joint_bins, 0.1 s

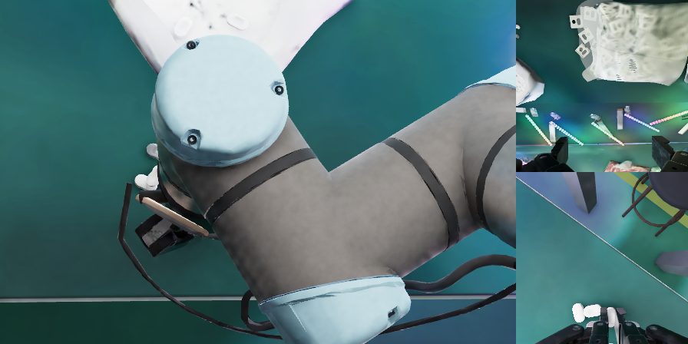R joints 122 -84 134 -140 -90 -4, 264 19 21, -1 -1 -100, -59 81 0, 11. L joints 72 -126 112 -102 -82 -17, 371 362 418, 47 0 -88, -1 100 0, 87. Camera 96 41 790, 27 -8 -96, 0 -100 9

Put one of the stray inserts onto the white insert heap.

128 128 129 126 128 128 69 128 128 128 128 128 128 254
